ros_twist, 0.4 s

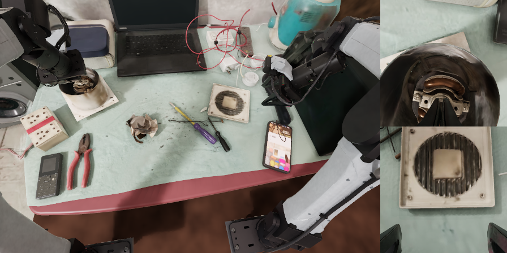R 383 -316 104, 17 50 -85, 94 -34 -1, 75. L 483 261 124, 45 5 -89, 19 -98 4, 4. Camera 73 5 533, 45 -12 -89, -14 -99 6

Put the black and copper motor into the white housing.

right_twist: {linear: {x: 0.000, y: 0.000, z: 0.000}, angular: {x: 0.00, y: 0.00, z: 0.00}}
right_gripper: {position: 0.074}
left_twist: {linear: {x: 0.000, y: -0.002, z: 0.000}, angular: {x: 0.01, y: 0.01, z: 0.00}}
left_gripper: {position: 0.000}
